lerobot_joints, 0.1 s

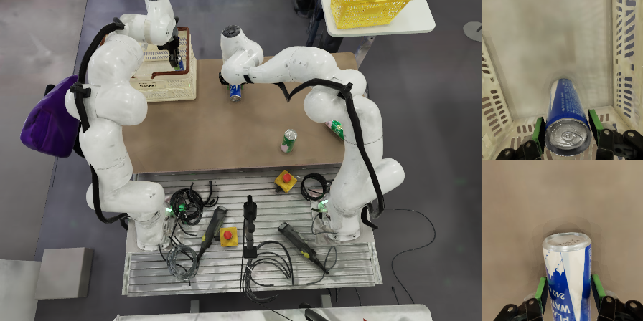R joints 22 39 20 -84 -15 122 48, 568 22 25, 0 -1 -100, -1 -100 1, 61. L joints -5 23 -6 -93 3 116 -102, 656 283 114, 0 0 -100, 100 0 0, 61. Camera -258 13 1177, 36 0 -93, -5 -100 -2
{"right_j1.pos": 21.7, "right_j2.pos": 38.9, "right_j3.pos": 19.6, "right_j4.pos": -84.4, "right_j5.pos": -14.7, "right_j6.pos": 121.5, "right_j7.pos": 48.5, "right_grip.pos": 69, "left_j1.pos": -5.3, "left_j2.pos": 23.3, "left_j3.pos": -6.5, "left_j4.pos": -93.2, "left_j5.pos": 3.1, "left_j6.pos": 116.4, "left_j7.pos": -101.7, "left_grip.pos": 70}

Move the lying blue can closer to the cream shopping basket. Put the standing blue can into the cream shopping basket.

{"right_j1.pos": 21.7, "right_j2.pos": 38.9, "right_j3.pos": 19.6, "right_j4.pos": -84.4, "right_j5.pos": -14.7, "right_j6.pos": 121.6, "right_j7.pos": 48.5, "right_grip.pos": 100, "left_j1.pos": -5.3, "left_j2.pos": 23.3, "left_j3.pos": -6.5, "left_j4.pos": -93.2, "left_j5.pos": 3.1, "left_j6.pos": 116.4, "left_j7.pos": -101.7, "left_grip.pos": 100}
